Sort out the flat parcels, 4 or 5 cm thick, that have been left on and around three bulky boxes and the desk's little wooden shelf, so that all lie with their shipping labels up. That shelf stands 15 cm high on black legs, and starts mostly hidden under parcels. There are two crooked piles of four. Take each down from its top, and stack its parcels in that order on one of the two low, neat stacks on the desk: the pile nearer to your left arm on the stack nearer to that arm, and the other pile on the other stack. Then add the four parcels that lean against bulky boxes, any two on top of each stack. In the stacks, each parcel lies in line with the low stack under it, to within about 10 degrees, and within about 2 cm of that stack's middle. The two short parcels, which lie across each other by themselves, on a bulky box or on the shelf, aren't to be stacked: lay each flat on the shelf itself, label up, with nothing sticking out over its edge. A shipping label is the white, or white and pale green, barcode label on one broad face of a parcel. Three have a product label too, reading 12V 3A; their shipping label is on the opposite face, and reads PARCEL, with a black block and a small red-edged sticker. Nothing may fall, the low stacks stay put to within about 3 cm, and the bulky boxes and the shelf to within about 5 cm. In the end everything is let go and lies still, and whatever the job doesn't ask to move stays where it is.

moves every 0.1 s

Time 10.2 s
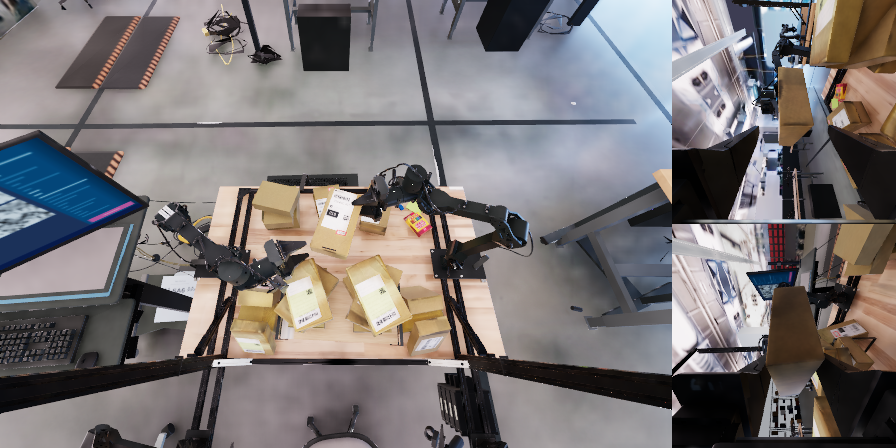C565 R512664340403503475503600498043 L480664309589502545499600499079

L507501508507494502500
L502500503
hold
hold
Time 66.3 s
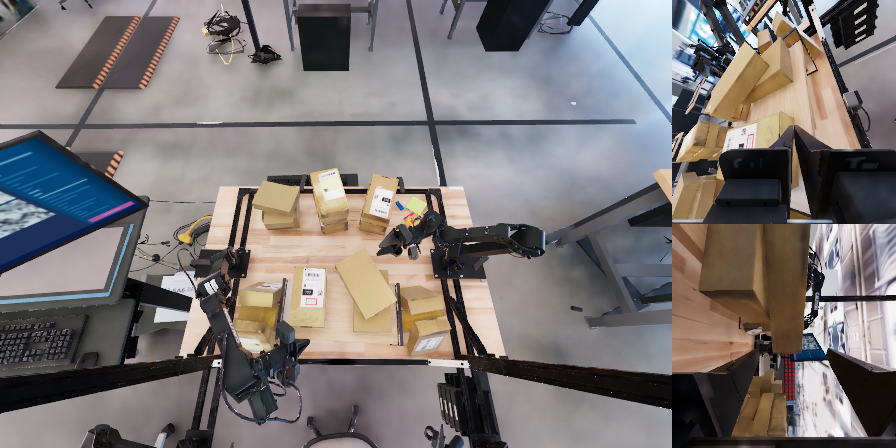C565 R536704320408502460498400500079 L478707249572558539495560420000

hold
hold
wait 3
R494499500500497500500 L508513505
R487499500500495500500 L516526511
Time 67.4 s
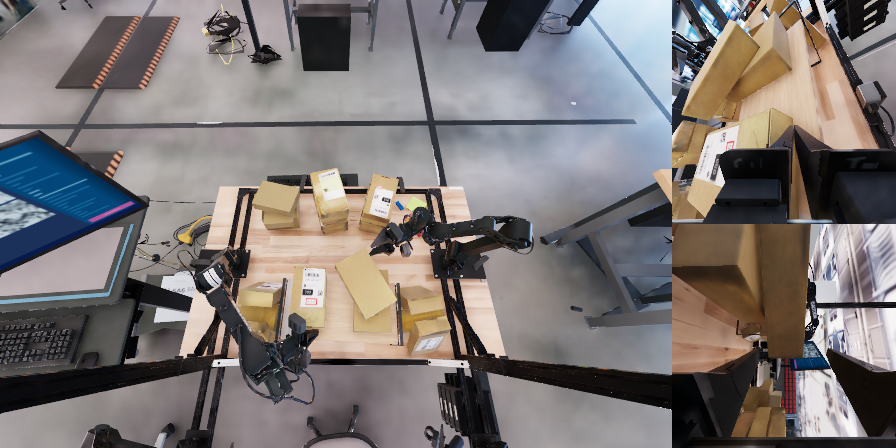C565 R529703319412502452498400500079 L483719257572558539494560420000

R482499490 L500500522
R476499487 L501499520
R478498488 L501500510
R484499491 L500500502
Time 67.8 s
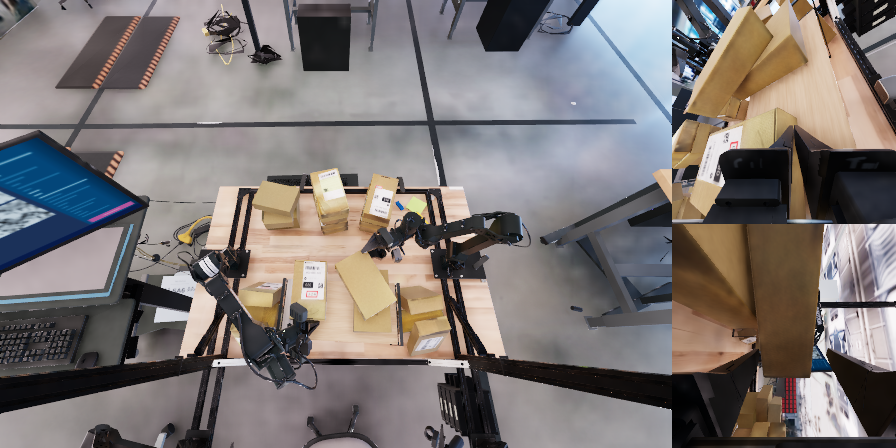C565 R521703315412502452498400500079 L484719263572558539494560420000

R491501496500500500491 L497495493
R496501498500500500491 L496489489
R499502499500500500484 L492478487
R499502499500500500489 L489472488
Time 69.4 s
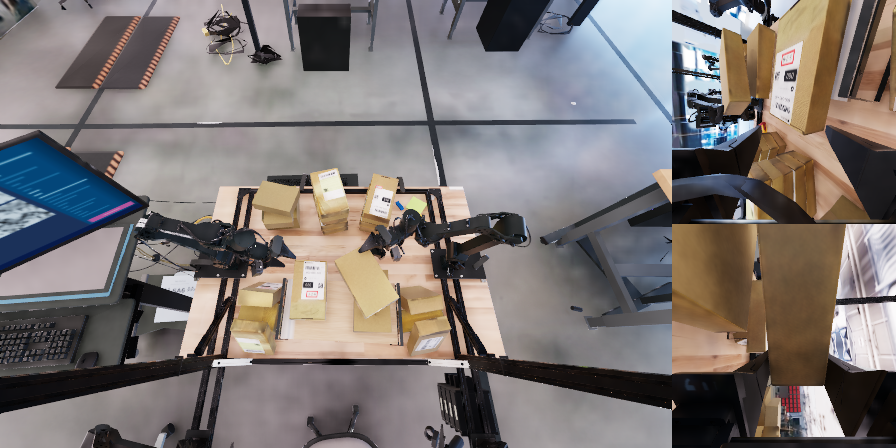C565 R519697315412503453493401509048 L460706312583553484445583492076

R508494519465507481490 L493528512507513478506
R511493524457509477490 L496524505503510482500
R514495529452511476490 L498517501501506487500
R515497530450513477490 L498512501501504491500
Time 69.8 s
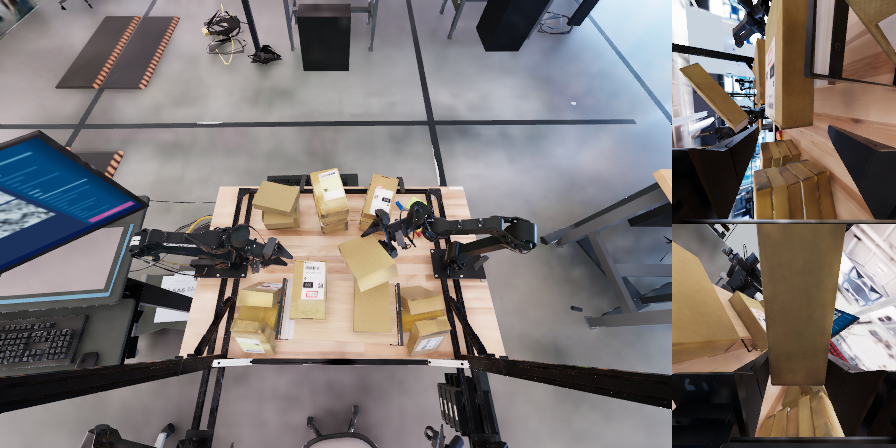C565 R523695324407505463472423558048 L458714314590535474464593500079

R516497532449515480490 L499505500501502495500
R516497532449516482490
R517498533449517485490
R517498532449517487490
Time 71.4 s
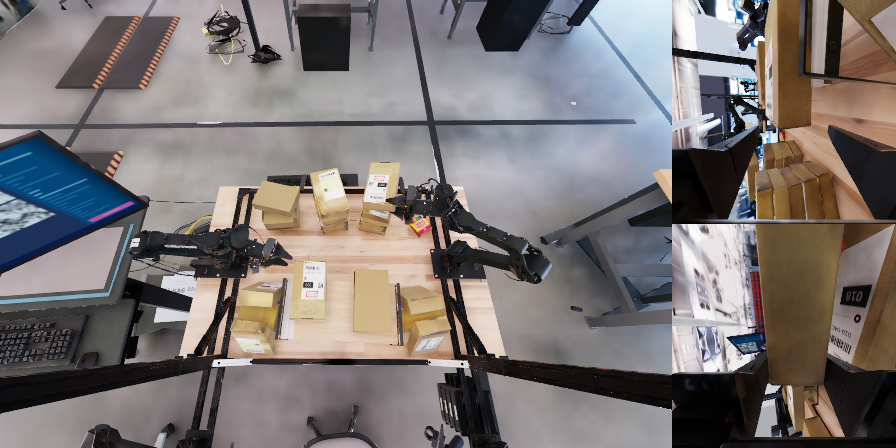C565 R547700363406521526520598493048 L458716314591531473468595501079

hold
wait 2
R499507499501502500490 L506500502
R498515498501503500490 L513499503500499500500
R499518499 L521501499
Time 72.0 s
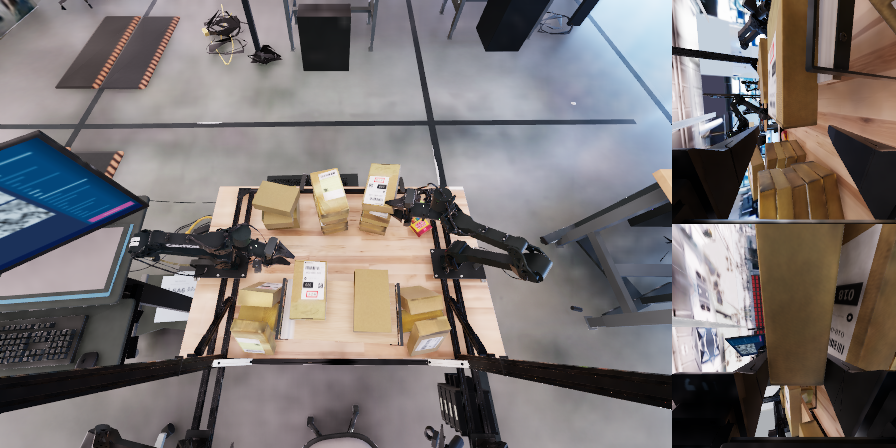C565 R547703363406521528520598494048 L461715315592530474469595501079

R500516500 L526505494
R500510500500500500514 L522506494
R500505500 L517505496
R498502500498500493510 L511498497499500500490
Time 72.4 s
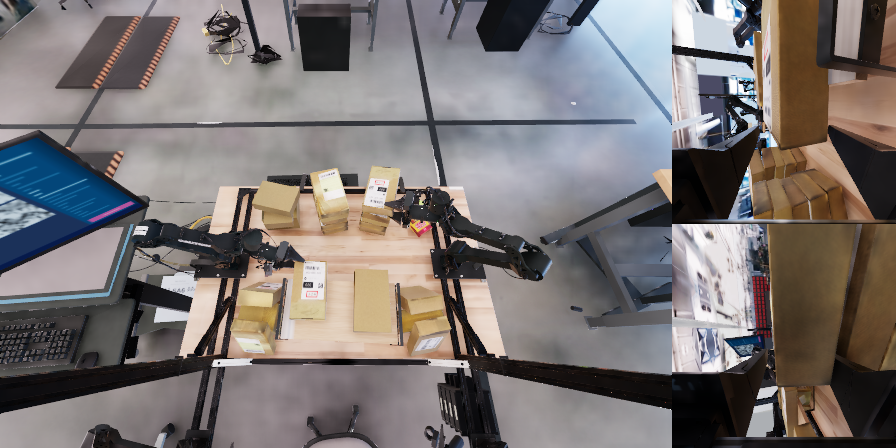C565 R547706363407521529520598494060 L469718313591531474468595501077

R496501501496500486500 L507491499499500500490
R495499502494500479511 L504489500500500500483
R494499502494500476511 L502489500500500501488
R494499502494500479511 L502488500500500500483
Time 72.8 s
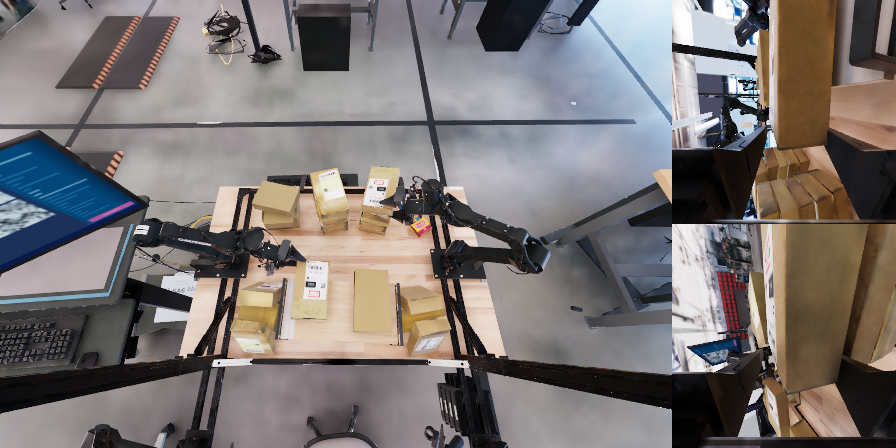C565 R545706363416548525546588487071 L470714313591532474467594501057

R495500501495500482505 L503487500500500500488
R507500499497501490500 L502491500500500499475
R517501496499501497500 L501496500500500499480
R524502494 L500499500500500500481
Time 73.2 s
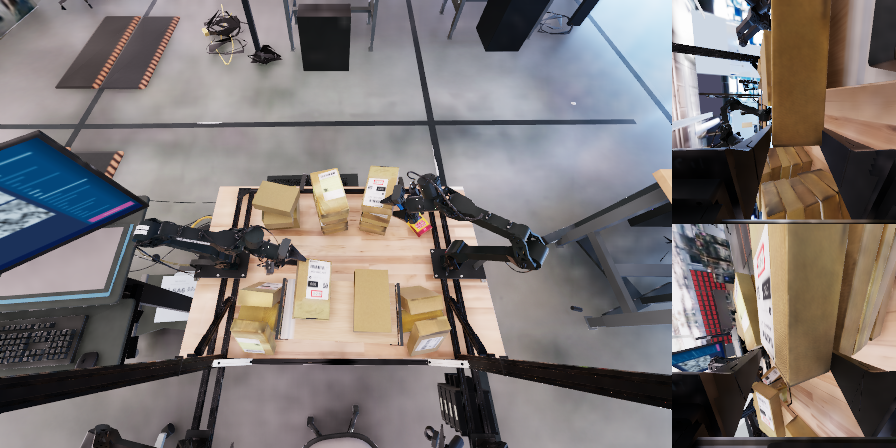C565 R548706362423558525556581483075 L471712313591532474467594501049

R525501493 L500498500500500500481
R530494491 L500491500500500500481
R533487490 L500485500
R520490493 L500480500
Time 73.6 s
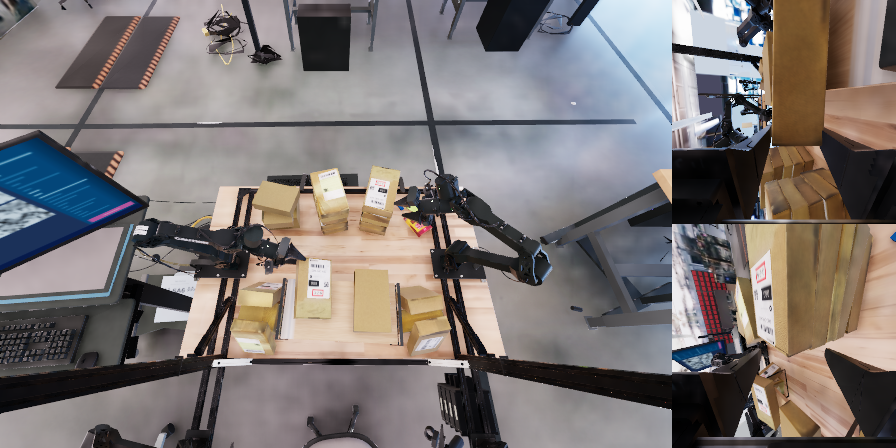C565 R560702359422558524556581483075 L471708313591533474467594501049

R506497498 L500479500
L507478512
L514477526501499499490
L520474544504497498490
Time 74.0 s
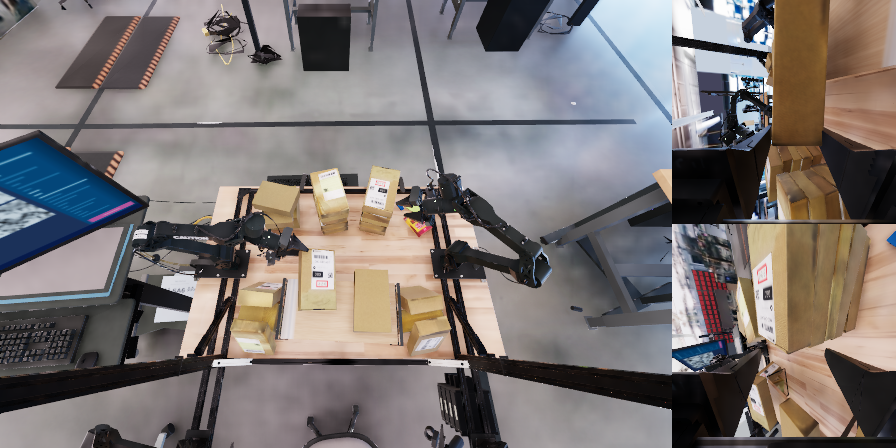C565 R560702359422558525556581484075 L475700320592532476467594501049

L522471555507497497490
L522470565508497496490
L520472567508498496490
L515477571503498497490
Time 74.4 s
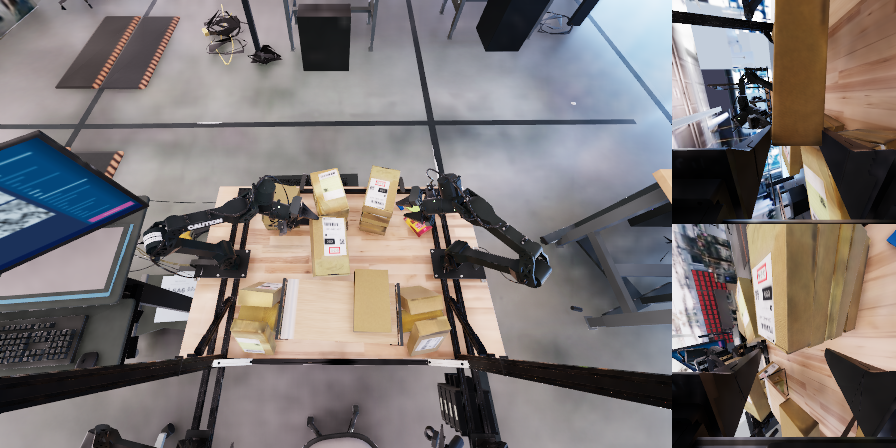C565 R560702359422558524556581483075 L484689346594529483472596509049

L512481572499497499490
L507488574494496501490
L505491575492495501490
L500496574492495500490
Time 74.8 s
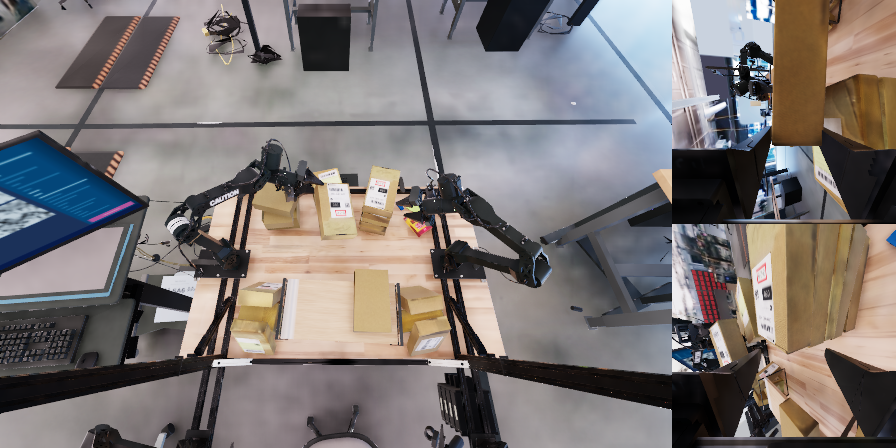C565 R560702359422558524556581483075 L488685376595529487471596499049

L498499571494495499490
L497502560497497499490
L497503551499497500490
L498503534
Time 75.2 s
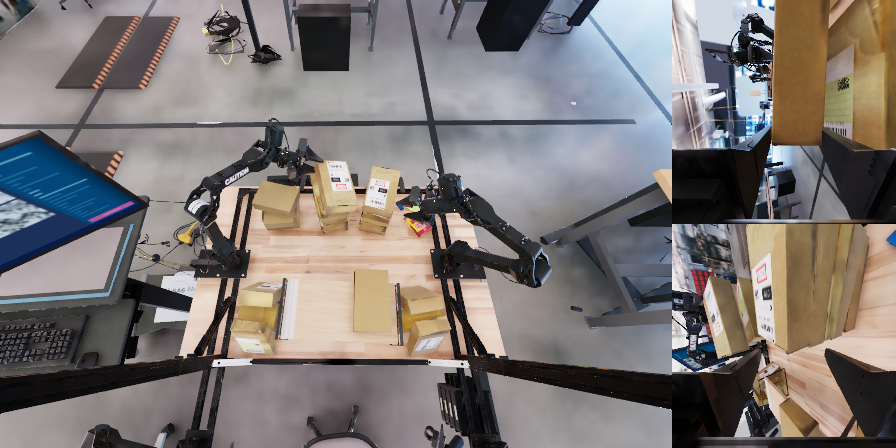C565 R560702359422558524556581483075 L487686400596528491472596494049

L497504524
L499502511
L500500503
hold
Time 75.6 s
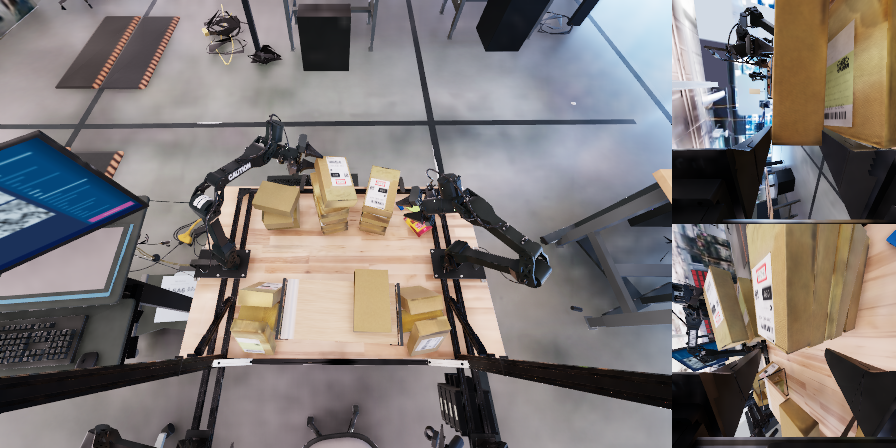C565 R560702359422558524556581483075 L487687404596528491472596494049

hold
hold
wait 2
R494504492501494502500 L489496500500498500490
R489507484501489504500 L478493501
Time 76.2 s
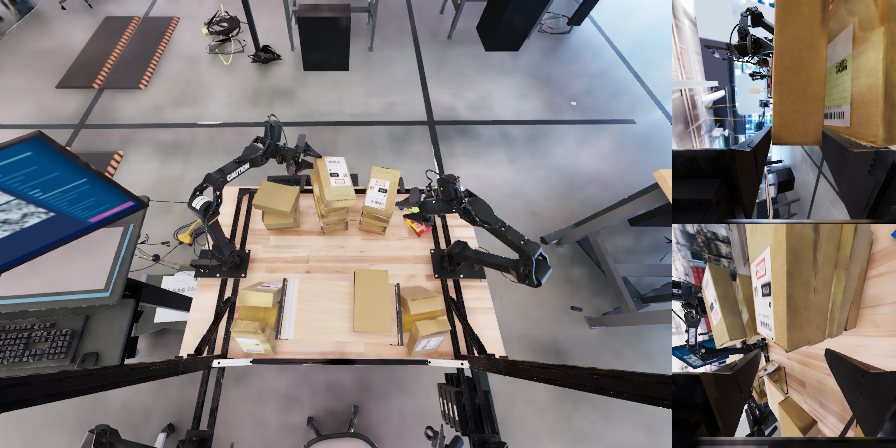C565 R559703357421557521555582486075 L484686404596528492472596493049

R481511466501479507500 L484502501
R476513454501472510500 L495513500
R476515441501465514500 L501519499
R479515433501461516500 L501518500
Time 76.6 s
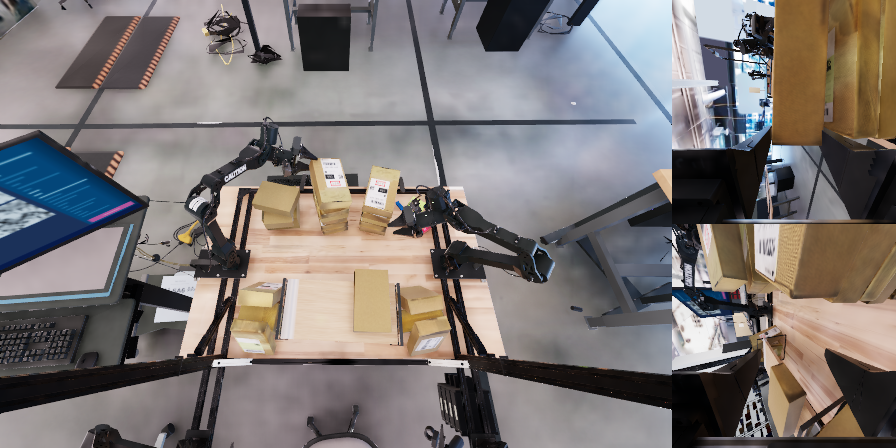C565 R550709337411543486543590507075 L481691404596528492472596493049

R487514431503461516505 L500512500500499501514
R493513434504463516505 L500506500
R499512445504469514500 L501505501499500506508
R502510454504475513500 L503505501498500511500
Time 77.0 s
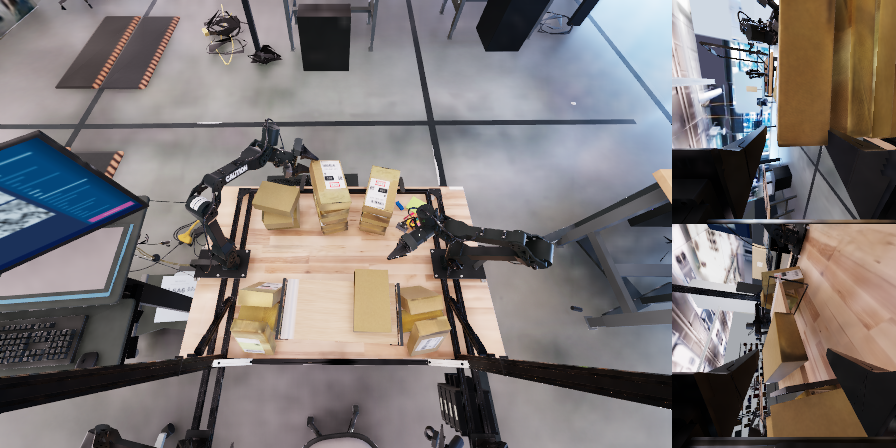C565 R547714313420527447514595526079 L481693404594532493467594492060

R503507468503483509500 L504506500497500516508
R503505478502488506500 L505507501497500518509
R502503490501495503500 L504506500497500517510
R501501496 L503506501497500515505
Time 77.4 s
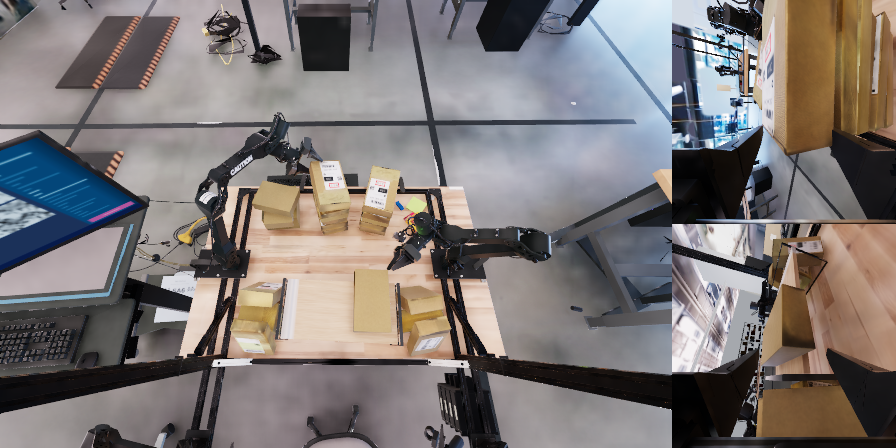C565 R548715305426522436503595530079 L483695404586551491448585490069

L495503499498500508500
L486502497
L480502497
L479501496
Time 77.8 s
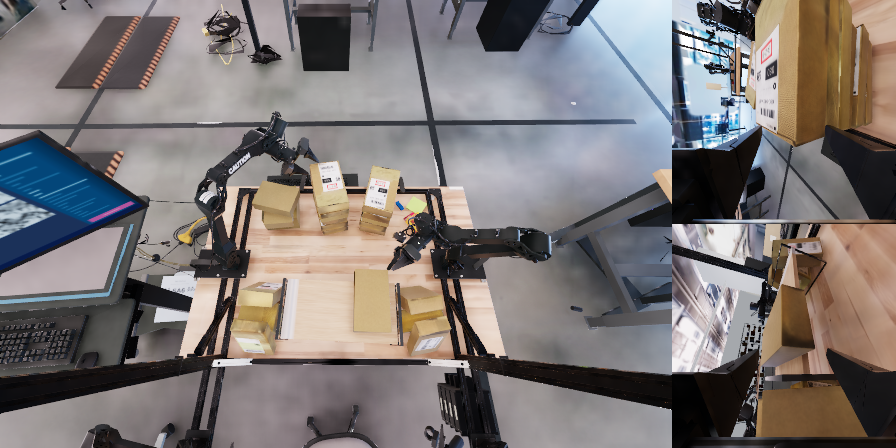C565 R548715305426523437503595530079 L478695403582557490443581488072

L473493497
L468487499
L479490499
L494497500
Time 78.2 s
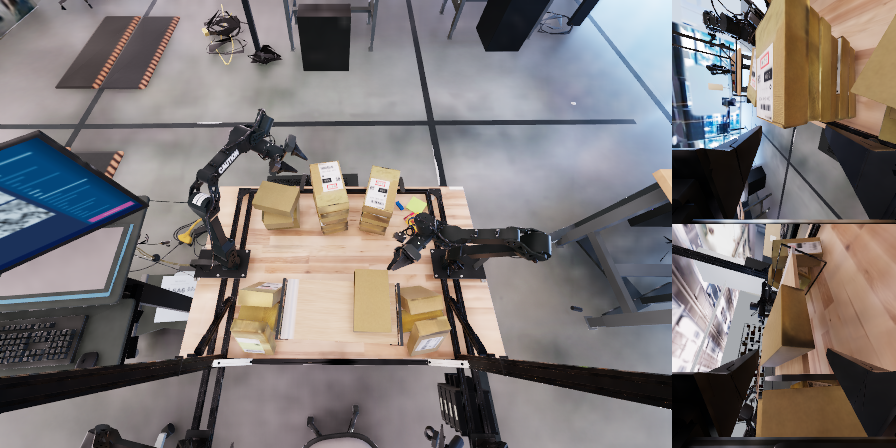C565 R548715305426523437503595530079 L468691403582556490443581489072

hold
hold
L499502501
hold
hold
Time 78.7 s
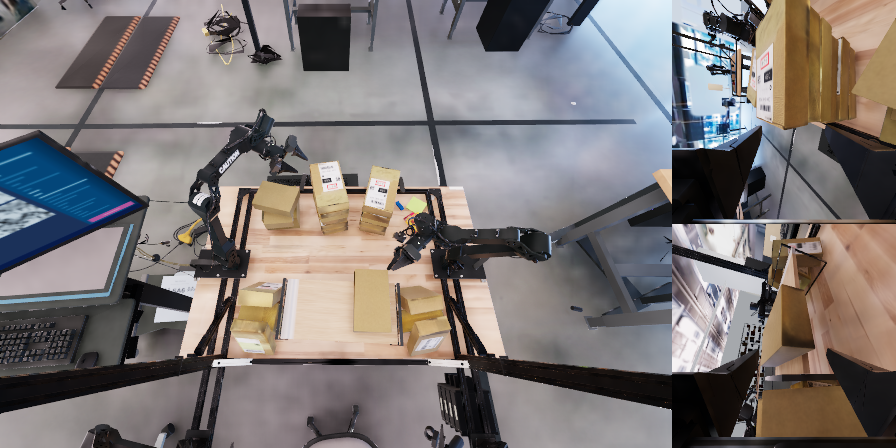C565 R548715305426523437503595530079 L468692403582556490443581488072

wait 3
R496503494500499500500
R491505487
R485507483
R480506482
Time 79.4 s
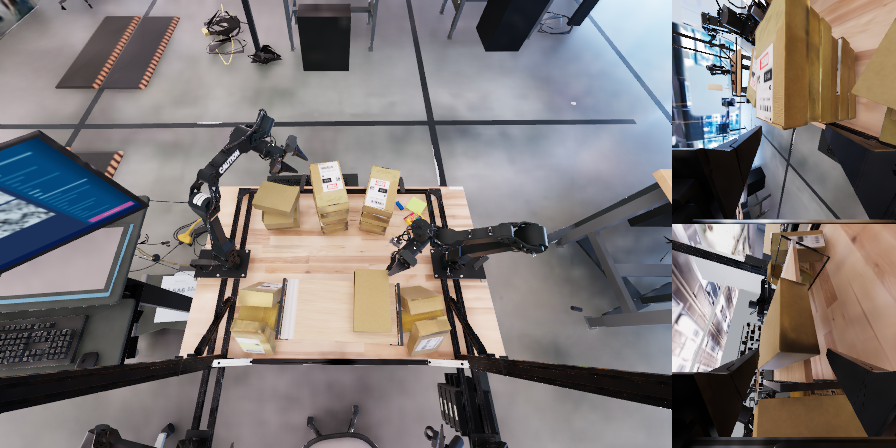C565 R543718300427523436503595530079 L468692403582556490443581488072

R482505485
R486503488
R492496493500500500494
R496487495500500500494
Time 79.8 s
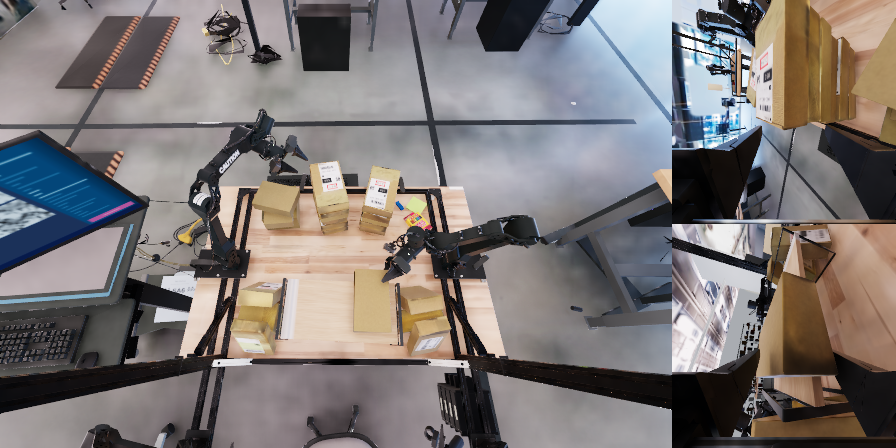C565 R539717296427523436503595531076 L468692403582556490443581488072

R499483496500500500489
R500483496500500499492
R500482496500499500488
R500482496500500500492
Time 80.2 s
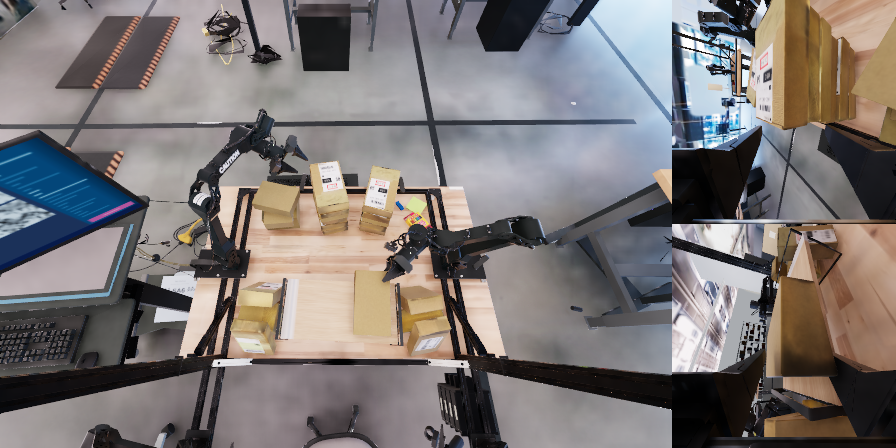C565 R538712295427524436504595531065 L468692403582556490443581488072

R499482497500500500488
R499482497500500500492
R500489498500500500477
R500496499500500500481
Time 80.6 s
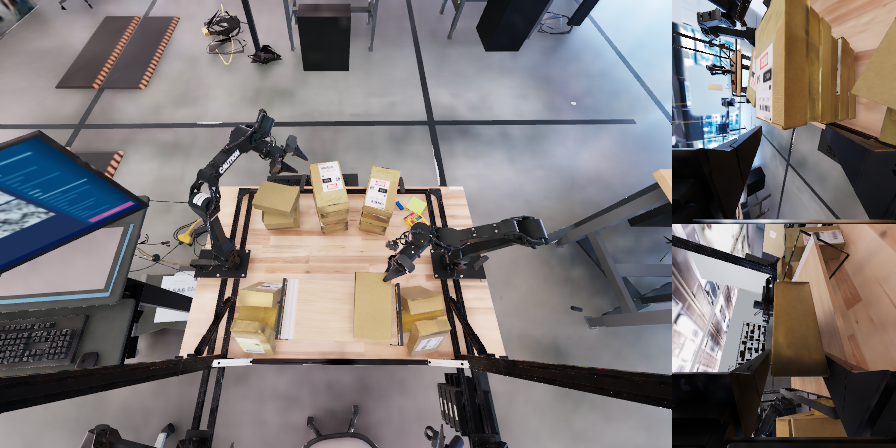C565 R538706294427524436504595531052 L468692403582556490443581488072

R500499500500500500484
R500500500500500500484
R499500500500500500484
R500498500
R500498500
R500492500
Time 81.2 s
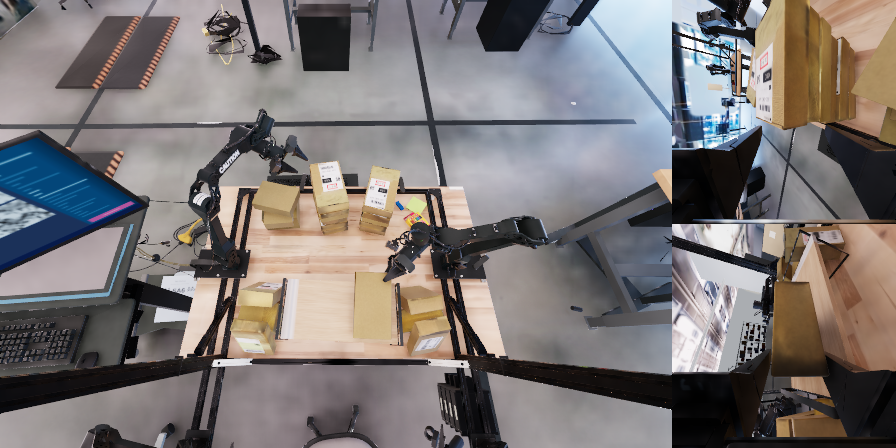C565 R538705294427524436504595531051 L468692403582556490443581488072

R500485500
R499481500
R500481500
R501475508507506510490
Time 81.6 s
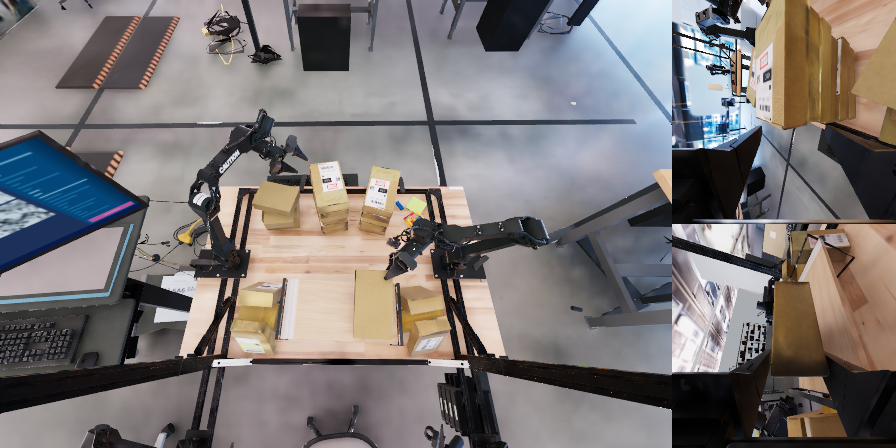C565 R538698294426523437503595532051 L468692403582556490443581488072

R501469516513512519490
R502464525526517528490
R504464530535520533490
R507468531544520531490
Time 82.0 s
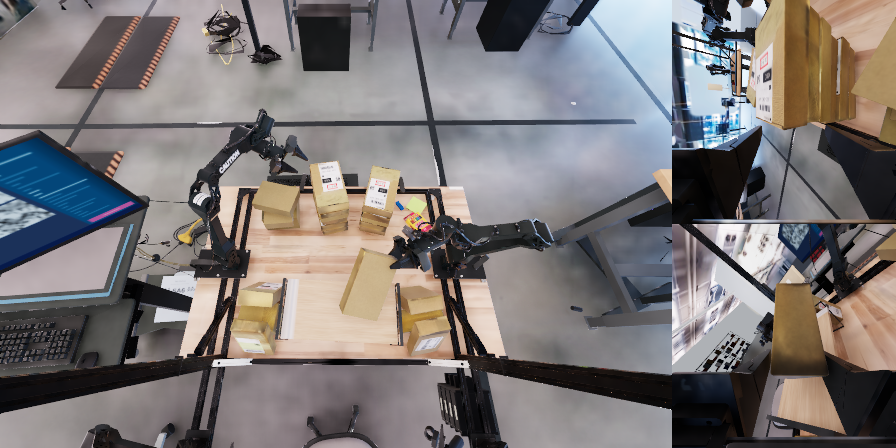C565 R539685303408511462481570568051 L468692403582556490443581488072

R507472532547521528490
R509476533549521522490
R510477534550523519490
R512480535551525512490
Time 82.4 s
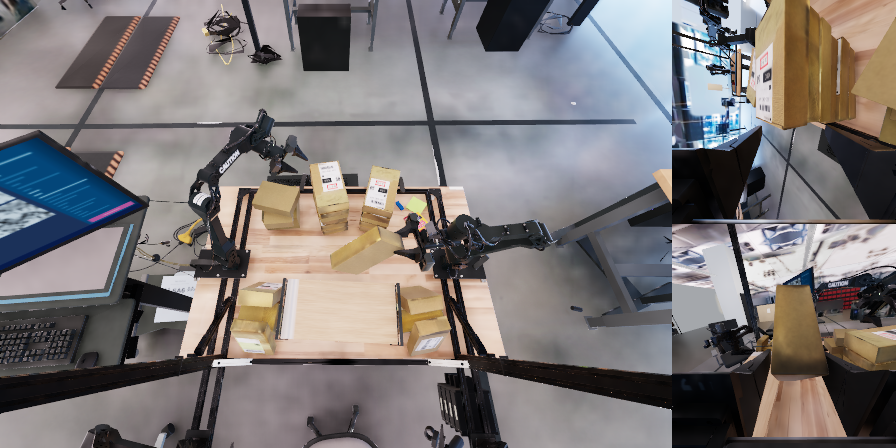C565 R543676317400499494494503600051 L468692403582556490443581488072

R512483536551527508490
R511486539551528501490
R510491541549530495490
R507500545545533486490
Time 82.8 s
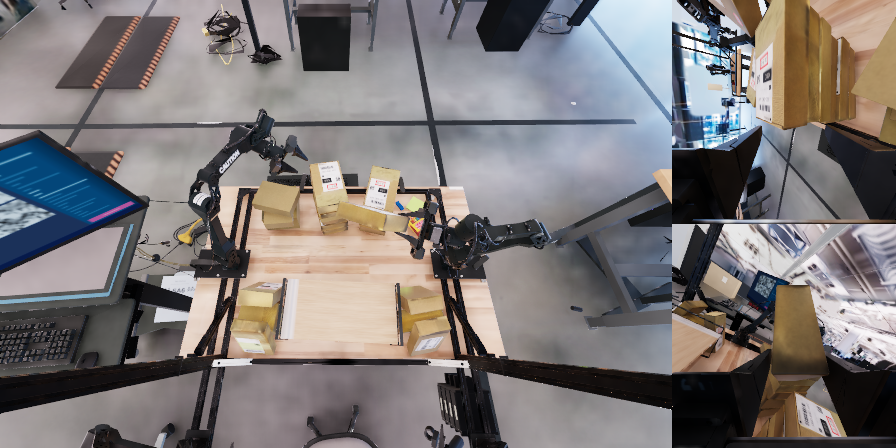C565 R547671332405492529527437573051 L468692403582556490443581488072

R504508548542535480490
R502518551535536473490
R501527553529537469490
R503528547519533472490
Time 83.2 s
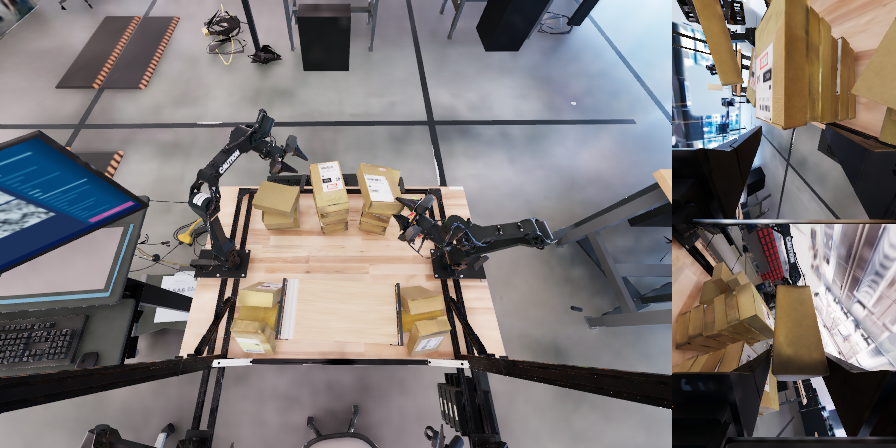C565 R548677350424501565521406526051 L468692403582556490443581488072

R504527541512529476490
R503520529507520483490
R503515520504514489490
R502507509502507495490
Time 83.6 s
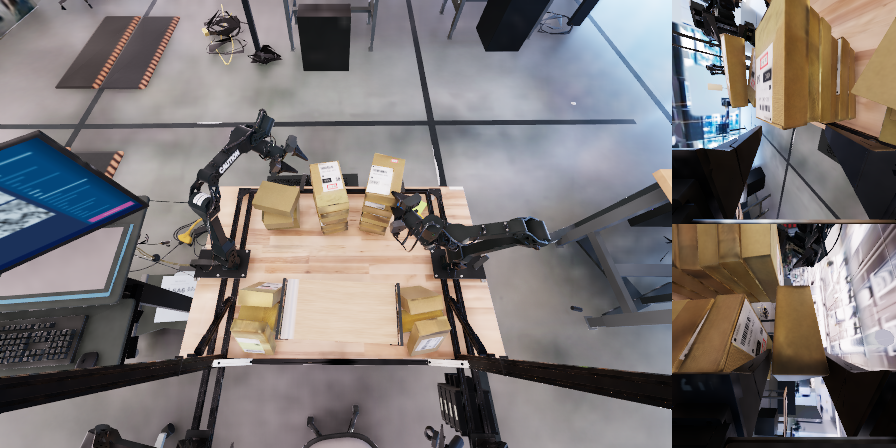C565 R550687363450509586500401510051 L468692403582556490443581488072

R500502503
hold
hold
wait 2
R502505498500497500490 L493499494500495503500
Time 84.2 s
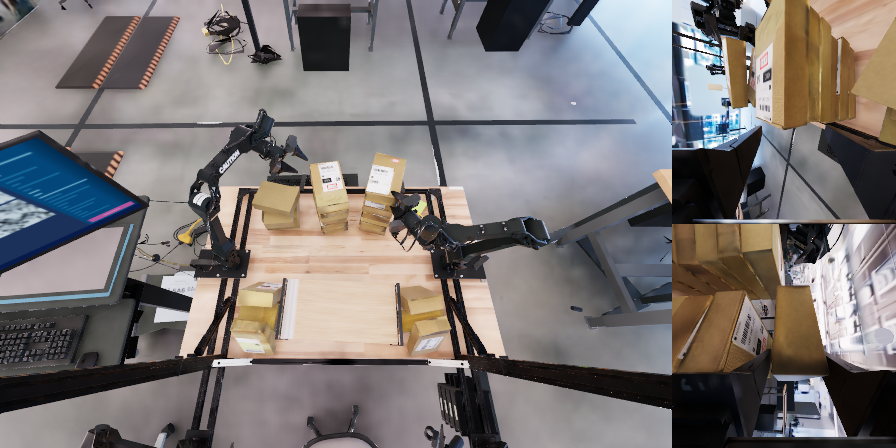C565 R550687364451509587500401510051 L468692403582557491442581488072

R503510496500495501490 L485498487500490506500
R502515497500497500490 L469499474499481509500
R501516499 L458502463497475511500
R501511500500500500514 L451505455496469508500
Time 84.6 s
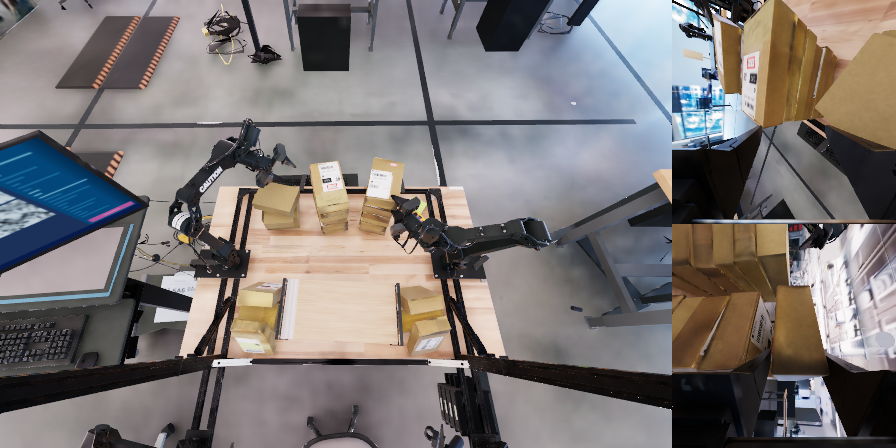C565 R550692363447509585500401510051 L457691394575566508438574474072

R500506500 L448507454496466504500
R501502503491500502511 L449511457498465497506
R502501505483500504500 L451514460499466493506
R502501507475500507512 L456523472505470491505
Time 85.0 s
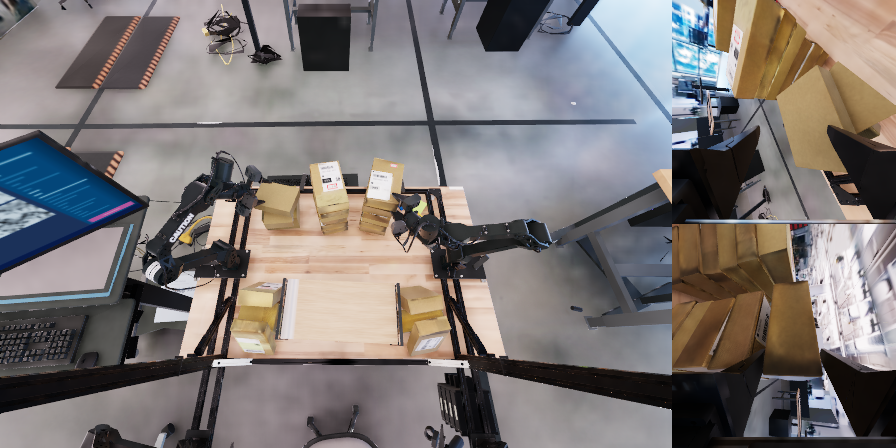C565 R551694364447520583504403525066 L434696375563565543462574444077

R502499508472500508512 L458530481511473492500
R502499507475500507512 L466533493515479494500
R502500506479500505506 L472531500515484496500
R499501496489500503500 L482522503511489498500
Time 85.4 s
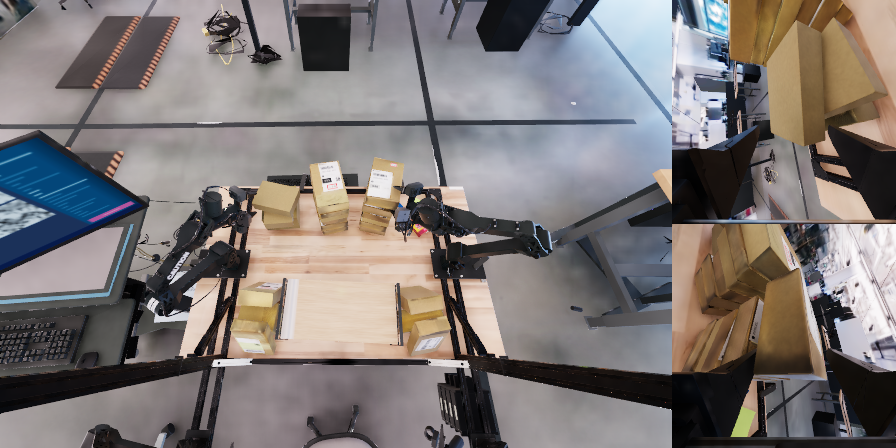C565 R552693366445540573512417554080 L421708372553549570483586453078

R497501487496500501500 L487515503508492499500
R495501480 L494507501505496499500
R495501479 L498503501
R501495474
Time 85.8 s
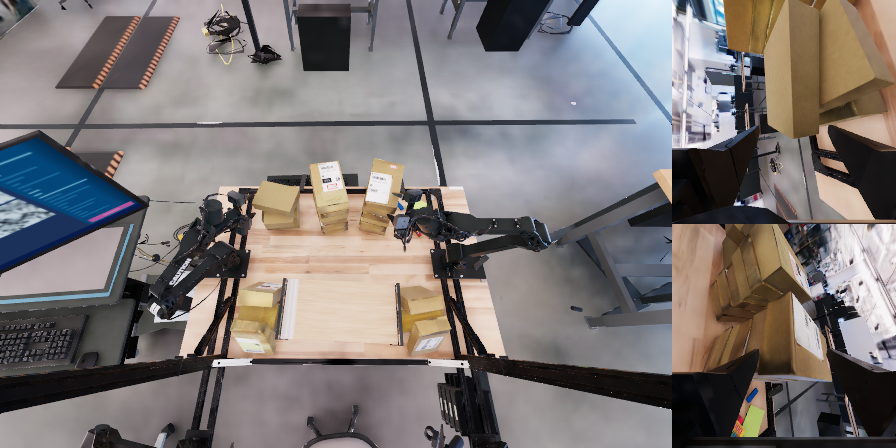C565 R550693358444540572513418556080 L419711373550544575486589457078

R508489471
R507493481
R503497494
hold
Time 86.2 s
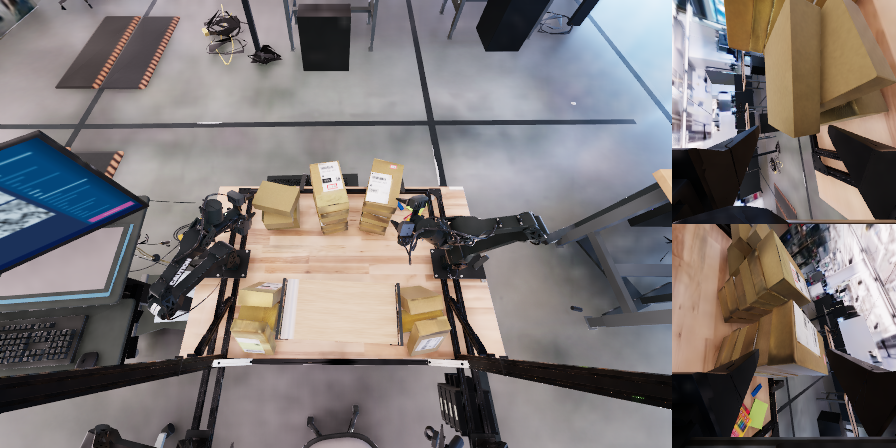C565 R552690352444540573513418556080 L419711373549544575486589457078

hold
hold
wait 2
L501505501500499500500
L502510504500498500500
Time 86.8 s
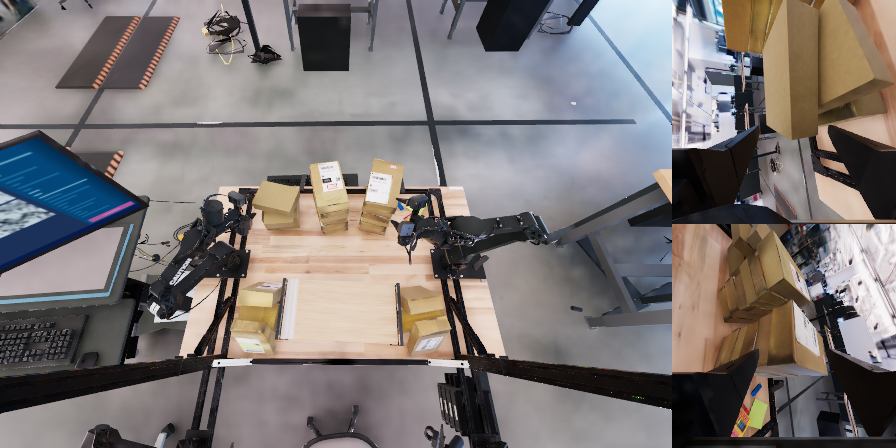C565 R552690352444540573513418556080 L419712373549544575486589457078

L507513513
L512512520
L512510518
L508507514
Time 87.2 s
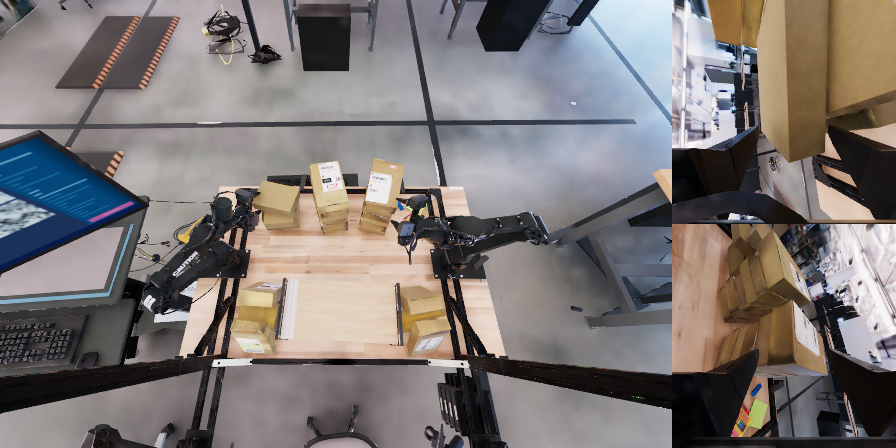C565 R552690352444540573513418556080 L423717379548544576487589457078

L505497509500500500489
L503487507500499500489
L502482506500500500481
L501482506500500500487
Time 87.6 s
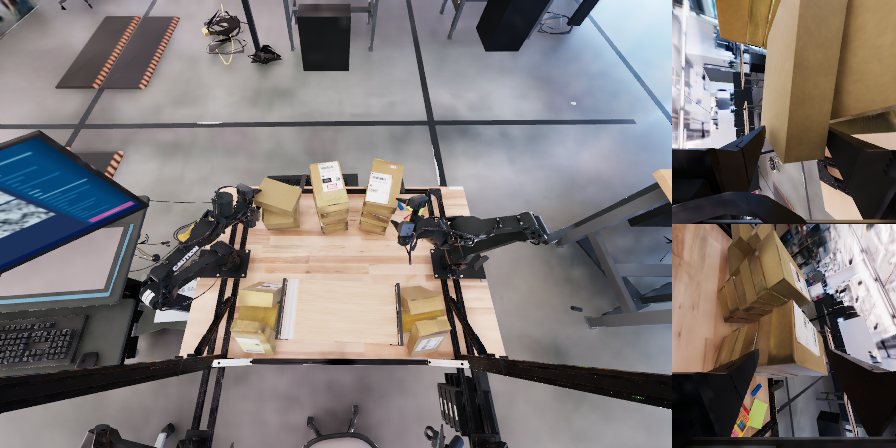C565 R552690352444540573513418556080 L424712382548544576487589456061

L501482505500500500481
L502482504500500500487
L500489503500500500473
L500495501500500500478
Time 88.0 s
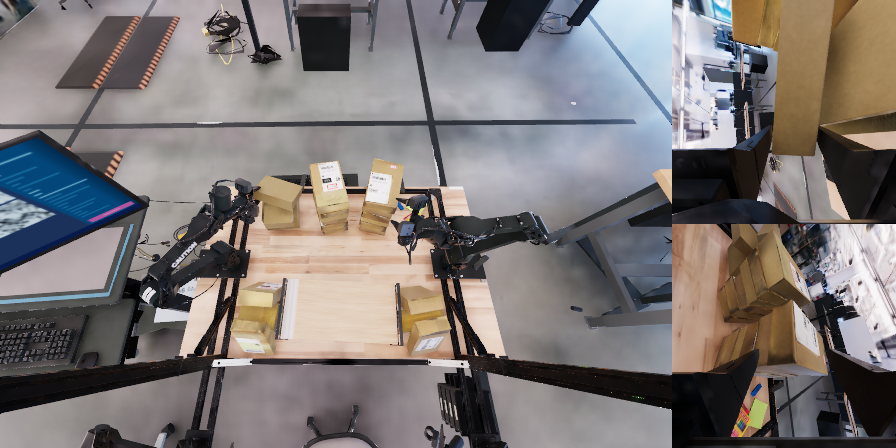C565 R552690352444540573513418556080 L425707383548545575487589456048

L500499500500500500479
L500499500501500499479
L500500500500500500480
L500499500
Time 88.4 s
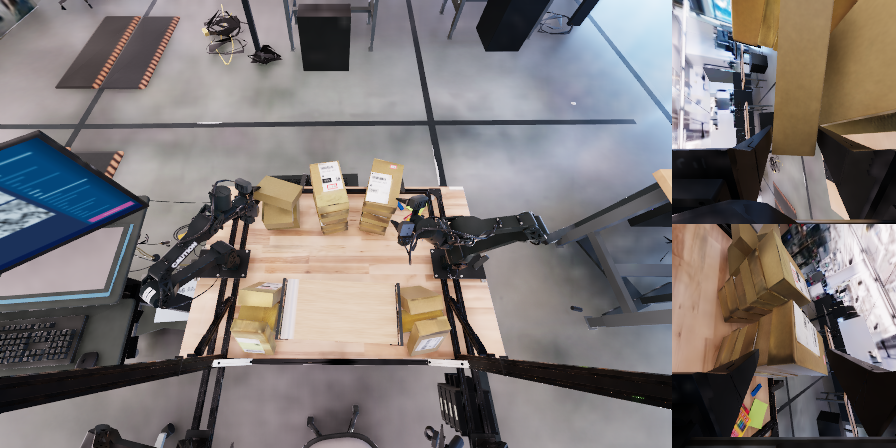C565 R552690352444540573513418556080 L425707383548545575487589456047

L500498500
L500491501
L500485501
L500481500
